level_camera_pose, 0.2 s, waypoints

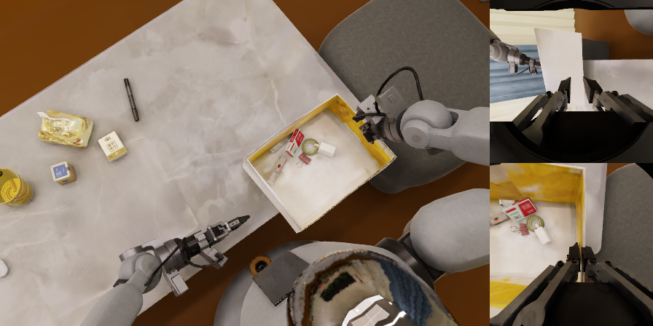R 306 1175 396, -19 94 29, 78 -4 63, 5. L -1 1204 160, 84 29 46, -26 96 -14, 26. Camera 1300, 0 97 25, 100 0 0
R576794349481594529578496563005 L500801290584529546474596486026

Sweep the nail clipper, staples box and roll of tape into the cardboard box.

R569794361482593530578495562000
